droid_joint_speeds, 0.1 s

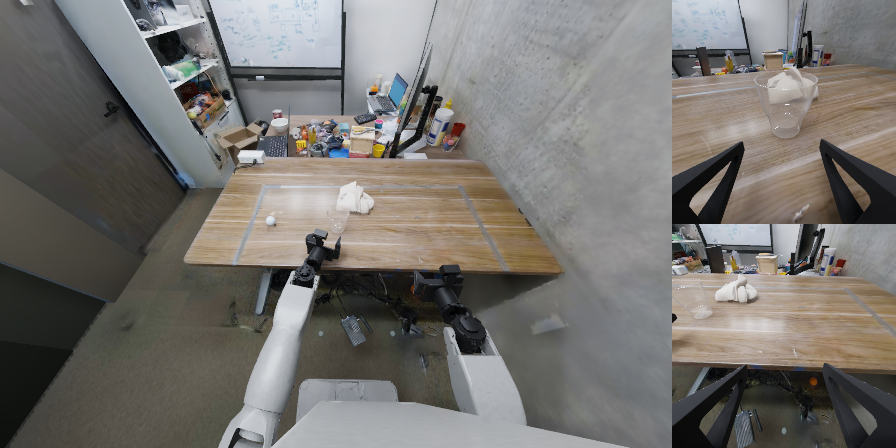R joints 30 -4 -2 125 -4 -27 1, 453 -243 101, 93 2 -37, 3 -100 2, 89. L joints -5 5 -10 -95 1 11 9, 624 95 55, 92 -33 -20, -34 -94 -1, 89. Torso joints -205. Camera 159 58 715, 63 1 -78, 1 -100 0

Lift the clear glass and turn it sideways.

[0.00, 0.00, 0.00, 0.00, 0.00, 0.00, 0.00, 0.01, 0.09, -0.02, -0.02, 0.10, -0.01, 0.00, -0.01, 0.01, 0.000]
